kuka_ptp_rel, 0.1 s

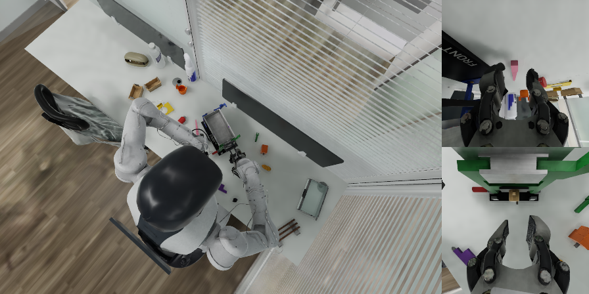R joints -54 -55 38 -111 -49 -12 66, 369 -22 112, 25 50 -83, 92 -39 5, 32. L joints 21 -48 13 -113 56 -48 -83, 310 226 51, 21 31 -93, -77 64 4, 35. Camera 139 -96 1312, 17 13 -98, 63 -77 1

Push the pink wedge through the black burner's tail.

R: PTP_REL {A1 0.06, A2 0.01, A3 -0.16, A4 -0.02, A5 0.02, A6 0.11, A7 -0.03}
L: PTP_REL {A1 -0.57, A2 0.54, A3 0.68, A4 -0.31, A5 0.80, A6 0.21, A7 1.05}
L: GRIP(35.9)
